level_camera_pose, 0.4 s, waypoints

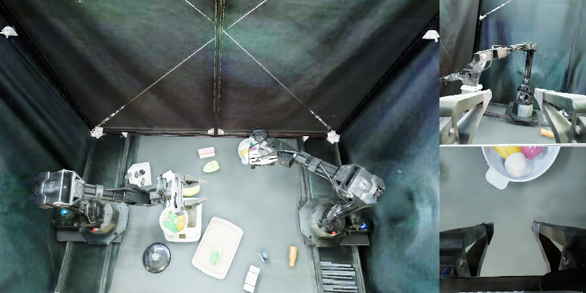R 193 1093 432, -8 99 6, 98 7 19, 47. L -32 936 276, 96 -25 9, 6 -14 -99, 60. Camera 1217, 2 90 43, 100 -3 0
R548773358492599506598507519047 L492734319596475509506486401060

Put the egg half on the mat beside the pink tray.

R546774377493600498599507509046
